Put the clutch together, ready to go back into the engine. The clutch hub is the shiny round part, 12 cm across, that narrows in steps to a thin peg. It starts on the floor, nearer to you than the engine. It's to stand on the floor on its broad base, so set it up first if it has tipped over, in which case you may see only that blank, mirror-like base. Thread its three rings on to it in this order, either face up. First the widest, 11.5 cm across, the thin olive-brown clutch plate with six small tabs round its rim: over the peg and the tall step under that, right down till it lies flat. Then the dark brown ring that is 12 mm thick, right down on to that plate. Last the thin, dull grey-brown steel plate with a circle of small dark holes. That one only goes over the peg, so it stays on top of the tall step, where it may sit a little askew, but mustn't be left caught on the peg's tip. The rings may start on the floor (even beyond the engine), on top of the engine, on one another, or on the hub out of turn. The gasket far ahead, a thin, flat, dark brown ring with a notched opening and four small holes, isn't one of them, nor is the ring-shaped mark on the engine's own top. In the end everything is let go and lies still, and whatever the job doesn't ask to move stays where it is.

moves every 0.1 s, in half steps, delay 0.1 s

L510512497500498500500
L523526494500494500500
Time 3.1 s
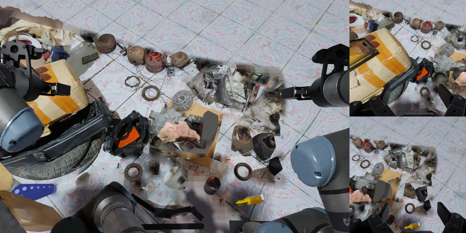C561 R587650348501588547600500497088 L406652351503588547600498497088

L548556485503488500500
L570580477503484500500
L596610469506478501500
L614632463506472501500
L629648460506468501500
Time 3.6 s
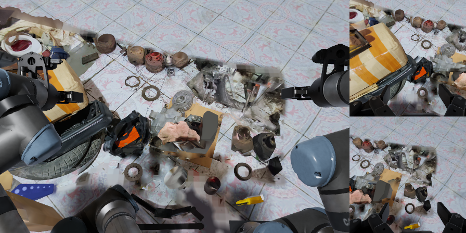C561 R587650348501588547600500497088 L414661349499588548600498504088

L635658458506466501500
L638662456507466503500
L640664455508466501500
L640664452508466501500
L640666452508464501500
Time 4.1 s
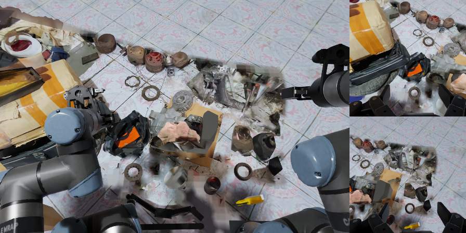C561 R587650348501588547600500497088 L434685343490587549598499521088

L640666452508464501500
L640666452508464504500
L639666450508464504500
L639668450508464504500
L639668450508464504500
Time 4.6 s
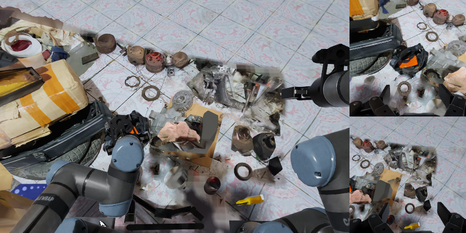C561 R587650348501588547600500497088 L456710336480585549592499539088

L639670450508464504500
L639670450508464504500
L640668452508464504500
L642664451506464505500
L646662450506462505500
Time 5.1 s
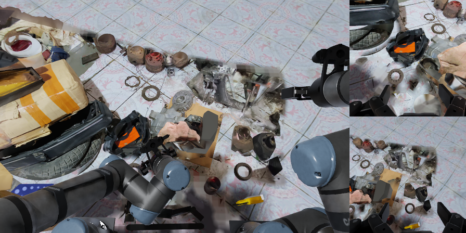C561 R587650348501588547600500497088 L477736329469583546583500556088

L652656448507460507500
L655654446507458507500
L645660448507458507500
L634670454506460505500
L599674466505470507500
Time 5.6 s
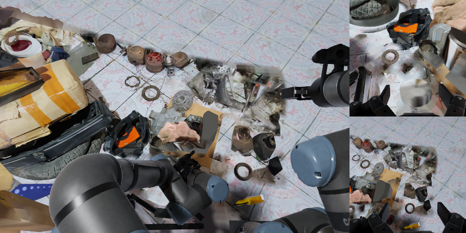C561 R587650348501588547600500497088 L499759322457580541569500572088

L569676476503478505500
L540652487502486503500
L520626493501492502500
L510586497
L504554499
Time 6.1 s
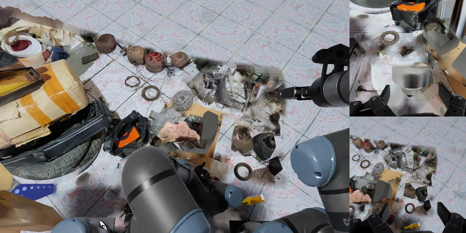C561 R587650348501588547600500497088 L509783319451579537561500580088

L503530500
L502514499
L502506499
L502504499
hold
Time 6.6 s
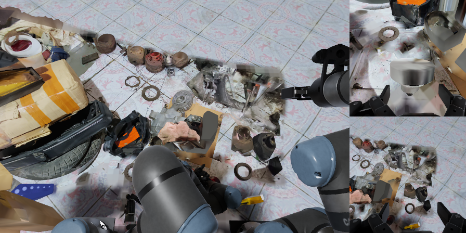C561 R587650348501588547600500497088 L509788318450579537560500580088

hold
hold
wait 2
L499514498500502500487
L498530497501504502487
L494562492501510502487
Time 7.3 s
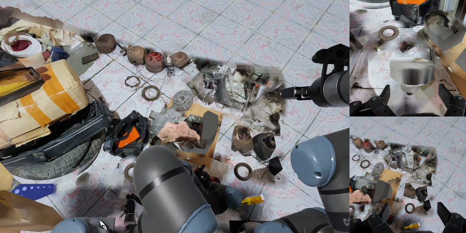C561 R587650348501588547600500497088 L510789318451579537560500580088

L492588489502512503490
L487596495503512505500
L478594501503510505500
L474586511503508505500
L471578521503506505500
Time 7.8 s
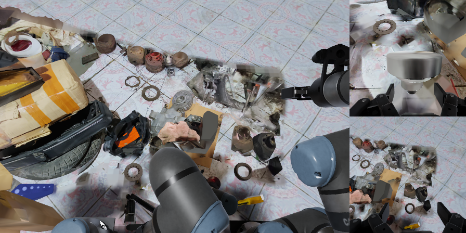C561 R587650348501588547600500497088 L508800317451577541564500577074

L470564524
L472552523
L478534518
L485520510
L490510507
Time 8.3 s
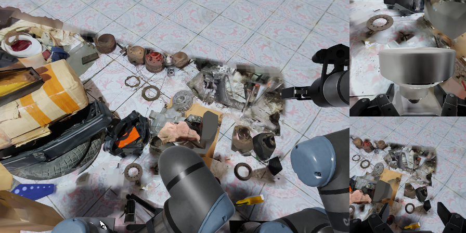C561 R587650348501588547600500497088 L505810320451576543566500575074

L495504503
L497502502
hold
hold
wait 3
L500500500500500500462
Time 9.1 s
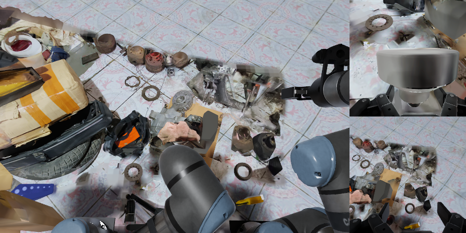C561 R587650348501588547600500497088 L504811321451576543566500575074

L500500500500500500462
L500500500500500500462
hold
L500500500500500500475
L500500500500500500484
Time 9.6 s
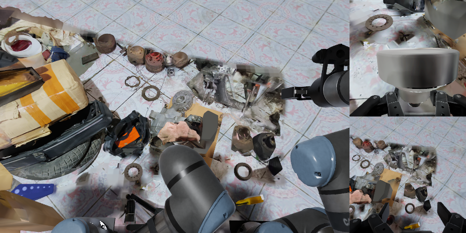C561 R587650348501588547600500497088 L504811321451576543566500575053

L497488502500500500484
L492474506500500500484
L488460511
L486446515
L483440517
L482438520
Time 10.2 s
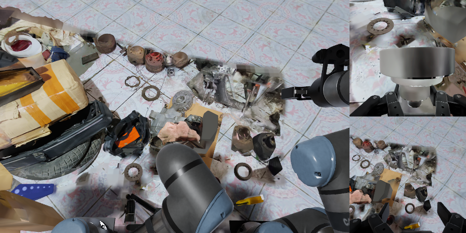C561 R587650348501588547600500497088 L502807322451576542566501575053

L481438521
L479438522
L477438523
L475440523
L478444521498498497490
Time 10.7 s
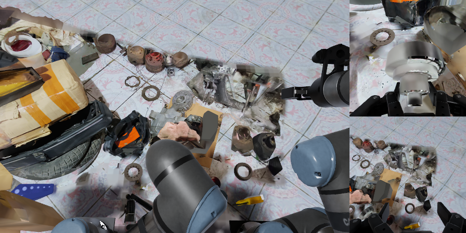C561 R587650348501588547600500497088 L499798325451576542566501575053

L478450518495494493490
L483460510490486485490
L487472502485480479490
L491482494479472471490
L495488489475466461490
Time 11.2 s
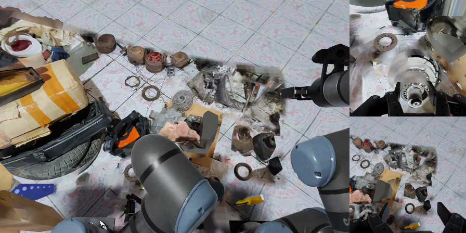C561 R587650348501588547600500497088 L496792327453580537562500578053

L497494485473460455490
L499496481472458451490
L502498482474456450490
L503498480475456447490
L503498480479456446490
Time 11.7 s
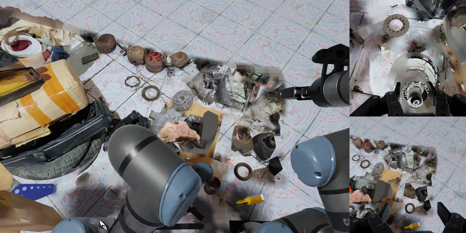C561 R587650348501588547600500497088 L495791324467593516545500589052

L505498479481456445490
L506498481484456443490
L504498482485456442490
L504496485489460447490
L505496487494464453490
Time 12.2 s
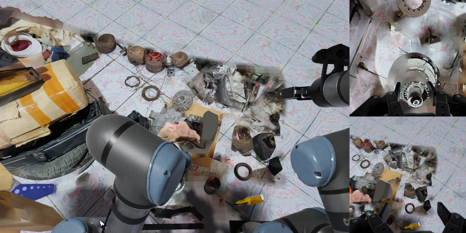C561 R587650348501588547600500497088 L495792321493600501523501597052

L504496492496474466490
L504496495498484480490
L503498498499490488490
L503498500499496496490
hold
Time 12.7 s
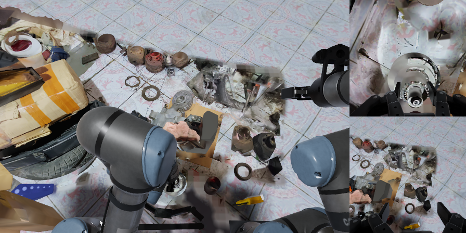C561 R587650348501588547600500497088 L495791319509600499511500599052

hold
hold
L498514501499500488490
L496526501499500481490
L496538501499500478490
L496546498499500481490
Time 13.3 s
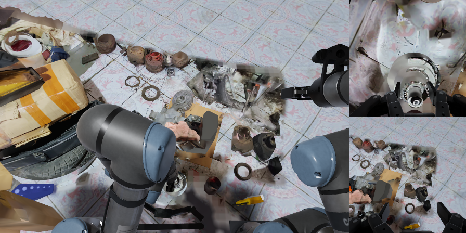C561 R587650348501588547600500497088 L495793320513599498510500599052

L496542498500500486490
L498536497499500491490
L499524498
L499516498
L499508498
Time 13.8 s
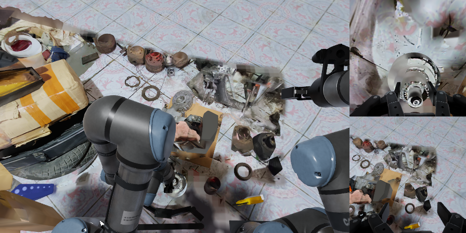C561 R587650348501588547600500497088 L495798319520598498510500600052

L500504500
hold
hold
hold
L500502500501500502518
L500502500501500502518
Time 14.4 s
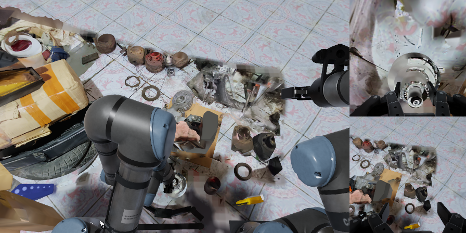C561 R587650348501588547600500497088 L495799319521598498510500600052

L500502500501500502518
L500500500500500500518
L500482500500500500513
L499466498
L492432503500496500500
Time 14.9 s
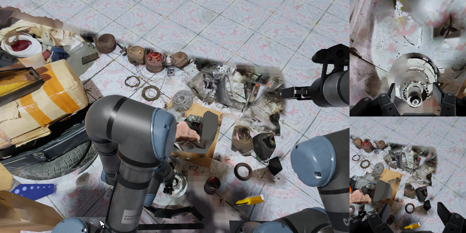C561 R587650348501588547600500497088 L495799320520598498510500600070

L483404504498492501500
L453394521500472503466
L422390536499454506466
L387392551499430508466
L359394564498414511490
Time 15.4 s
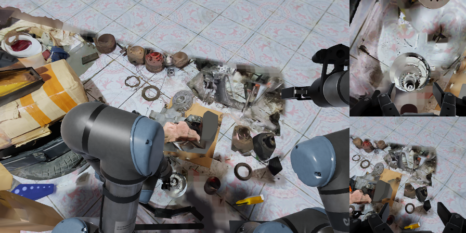C561 R587650348501588547600500497088 L490786322519598500500500600064

L346392580496406512479
L342392593495404513495
L358388614495414511500
L375386631494426509500
L408384654497446507500
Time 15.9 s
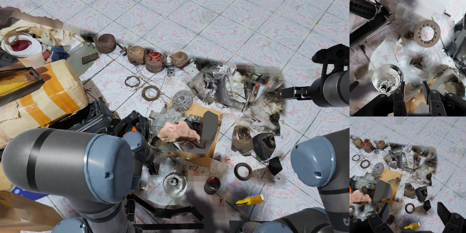C561 R587650348501588547600500497088 L469770335512599505455500590036

L436384668498462504500
L464386680500480503500
L484388688500492500500
L499394695
L507400696
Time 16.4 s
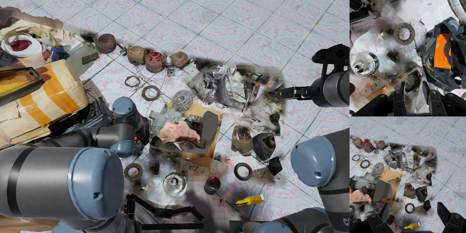C561 R587650348501588547600500497088 L460753361508599506440500580036

L513418702
L517432706498496501500
L520460711498488501500
L522484713497480502500
L522520710497470502500
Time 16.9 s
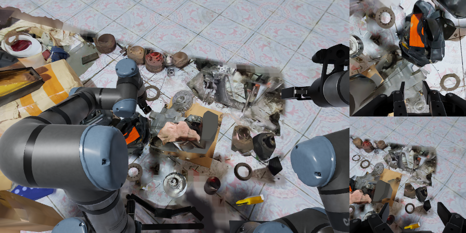C561 R587650348501588547600500497088 L462741392508599506438500579036

L524548706495462503500
L526582695495454503500
L525608683493448505500
L526632671493442505500
L525648659493438505500
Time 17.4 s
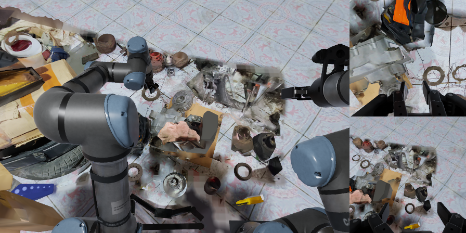C561 R587650348501588547600500497088 L465749423505600505423500564036

L526658651493436505500
L526664646492436503500
L524670640492436503500
L523674636492438503500
L519672609492448503500
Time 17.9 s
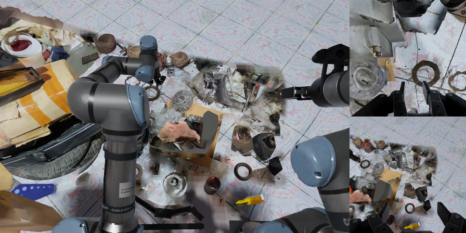C561 R587650348501588547600500497088 L469772446501600503407500536036

L514670586494458502500
L509646555496472501500
L506622533497484500500
L503582515497492500500
L502550506
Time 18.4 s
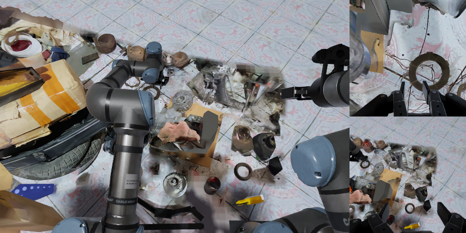C561 R587650348501588547600500497088 L471796458500600500401500516036

L500528503
L501514502
L500506500
hold
hold
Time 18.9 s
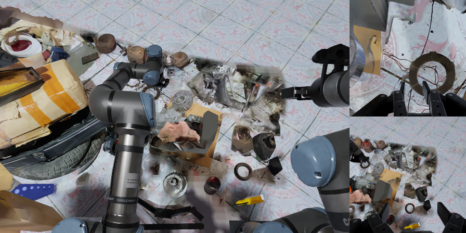C561 R587650348501588547600500497088 L472801459500600500401500515036

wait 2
L498512501
L497528502
L497546502
L497562502
L497562502
L497558502
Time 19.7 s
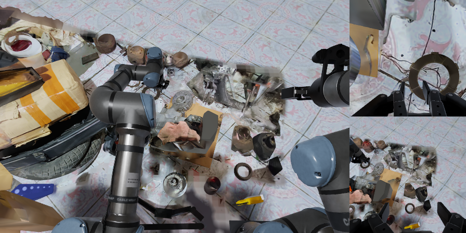C561 R587650348501588547600500497088 L472806459500600499401500515036

L498546501
L498538501
L500524503
L500516503
L500508503
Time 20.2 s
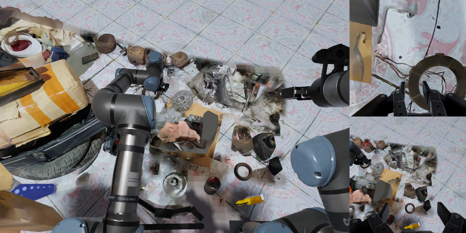C561 R587650348501588547600500497088 L471812459500600499401500515036

L500504503
hold
hold
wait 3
L499500498500500500473
L499500498500500500473
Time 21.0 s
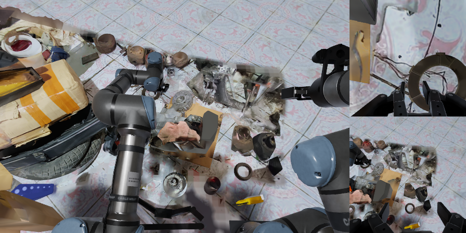C561 R587650348501588547600500497088 L471813459500600499401500515036

L500500497500500500473
hold
L500498497500500500486
L502498499500500500487
L500482500500500500487
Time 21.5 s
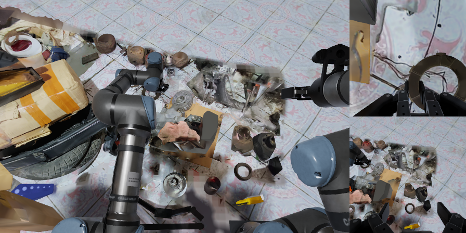C561 R587650348501588547600500497088 L471813459500600500401500515022

L500464500500500500487
L503424493
L502390486
L506354464
L508328445
